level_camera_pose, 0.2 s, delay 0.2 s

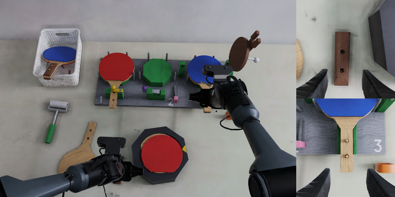R 204 815 421, 2 92 39, 100 0 -5, 44. L -93 894 215, 3 98 21, 100 -2 -5, 45. Camera 946, 0 89 46, 100 0 0
R551704355502592539600500495044 L477723304503598521600498495045

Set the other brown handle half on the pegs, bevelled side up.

R551704355502592539600500495046 L475726303501598521600500494046
